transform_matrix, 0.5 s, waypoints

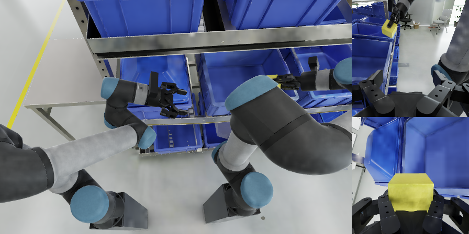R 402 -450 314, 42 72 -55, 16 -66 -74, 52. L 315 -68 346, -5 -94 -35, -100 5 0, 85. Camera -110 -1 964, 51 -3 -86, -8 -100 -1
right matrix: 0.891 0.163 0.423 0.402 -0.222 -0.658 0.720 -0.450 0.396 -0.735 -0.550 0.314; gripper: 0.052
left matrix: -0.018 -0.999 -0.048 0.315 -0.351 0.051 -0.935 -0.068 0.936 0.000 -0.351 0.346; gripper: 0.085

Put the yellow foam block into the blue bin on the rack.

right matrix: 0.738 0.204 0.643 0.439 -0.220 -0.828 0.516 -0.653 0.637 -0.522 -0.566 0.291; gripper: 0.012
left matrix: -0.016 -0.999 -0.048 0.315 -0.352 0.051 -0.935 -0.068 0.936 0.001 -0.352 0.346
